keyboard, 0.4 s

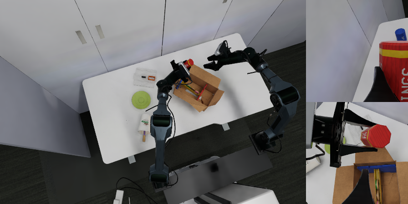R 299 1111 548, -74 65 15, 44 32 84, 62. L 193 1184 569, 62 29 72, 60 42 -68, 38. Camera 1455, 0 96 28, 100 0 0

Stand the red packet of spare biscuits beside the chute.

L> d20 r7 s7 i2 e4 j1 x6
